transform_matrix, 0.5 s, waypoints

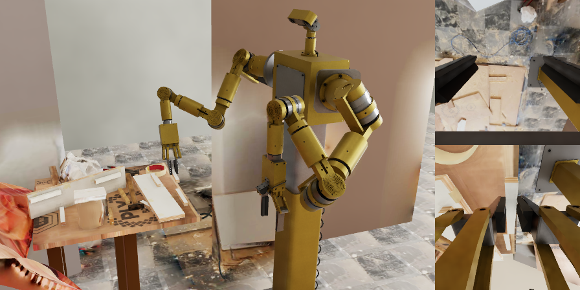R 470 -274 41, 2 42 -91, -100 4 0, 15. L 347 492 152, 1 2 -100, 0 -100 -2, 91. Camera 939 1615 880, -32 -88 -34, -94 34 0
right matrix: -0.037 -0.999 0.016 0.470 -0.905 0.040 0.423 -0.274 -0.423 0.001 -0.906 0.041; gripper: 0.015
left matrix: 1.000 -0.001 0.006 0.347 -0.001 -1.000 0.023 0.492 0.006 -0.023 -1.000 0.152; gripper: 0.091

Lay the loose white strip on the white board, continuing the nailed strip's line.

right matrix: -0.036 -0.999 0.020 0.479 -0.906 0.042 0.421 -0.261 -0.422 -0.003 -0.907 0.078; gripper: 0.000
left matrix: 1.000 -0.002 0.007 0.347 -0.002 -1.000 0.023 0.492 0.007 -0.023 -1.000 0.152
